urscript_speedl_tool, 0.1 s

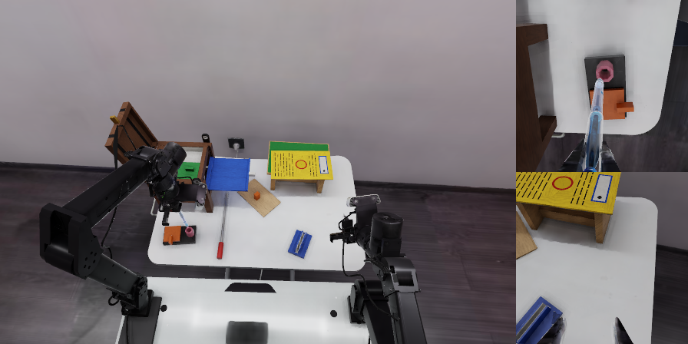R 240 780 382, -13 60 79, 99 0 16, 30. L -255 820 439, 3 100 1, -3 1 -100, 10. Camera 1007, -2 82 57, 100 2 0

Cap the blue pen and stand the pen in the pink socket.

speedl(in_tool([0.012, 0.050, -0.018, -0.30, -0.20, 0.21]), a=5) # right
rq_move(168) # right
speedl(in_tool([0.005, -0.003, -0.006, 0.03, 0.01, 0.00]), a=5) # left
rq_move(255) # left
